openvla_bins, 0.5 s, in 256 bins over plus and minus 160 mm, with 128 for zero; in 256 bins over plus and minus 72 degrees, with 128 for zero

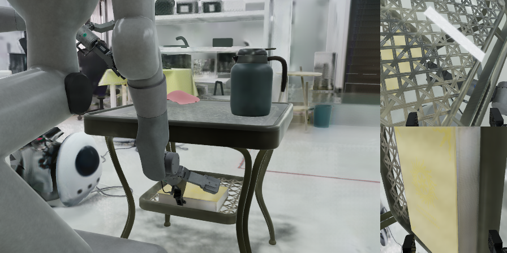R -17 211 1128, 24 45 86, -22 89 -41, 70. L -227 -193 1158, 74 66 -7, 22 -33 -92, 70. Camera 500, 0 -98 -18

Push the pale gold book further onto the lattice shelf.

119 121 77 138 128 124 255 128 128 128 128 128 128 255
